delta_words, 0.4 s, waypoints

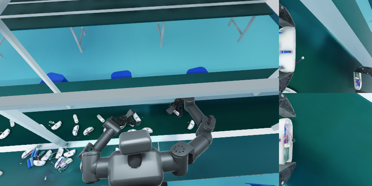R 294 1342 635, 0 100 0, -64 0 77, 96. L -43 1326 584, 62 65 44, 55 4 -84, 96. Camera 1388, -2 84 54, 100 2 0

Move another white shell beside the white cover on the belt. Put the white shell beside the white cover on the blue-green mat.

R left 36 up 15 near 2 ccw 22 close 15 L left 49 up 36 near 64 tipaway 13 cw 10 tipleft 15 close 15
